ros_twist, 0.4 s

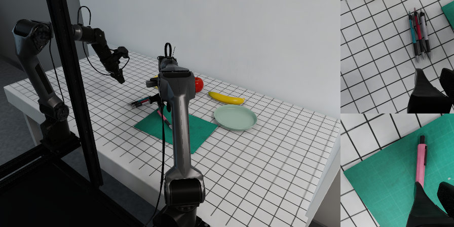R 347 60 63, 8 19 -98, 91 -42 -1, 28. L 321 291 139, 38 -17 -91, -41 -91 0, 27. Camera -351 -530 668, 64 51 -56, 63 -78 1

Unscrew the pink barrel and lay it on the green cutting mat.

right_twist: {linear: {x: 0.011, y: 0.015, z: -0.073}, angular: {x: 0.00, y: 0.00, z: 0.00}}
right_gripper: {position: 0.027}
left_twist: {linear: {x: 0.000, y: 0.000, z: 0.000}, angular: {x: 0.00, y: 0.00, z: 0.00}}
left_gripper: {position: 0.027}
